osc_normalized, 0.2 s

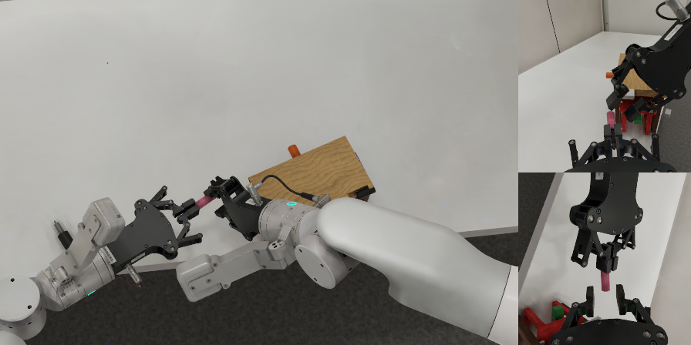R 545 101 124, 50 50 -70, 63 35 70, 27. L 545 144 111, 49 -85 -19, -87 -50 1, 4. Camera 193 89 1060, 38 -5 -92, -12 -99 0

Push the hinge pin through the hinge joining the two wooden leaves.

[0.039, 0.039, -0.045, 0.000, 0.000, 0.000, 0.24, 0.000, 0.000, 0.000, 0.000, 0.000, 0.000, 1.00]
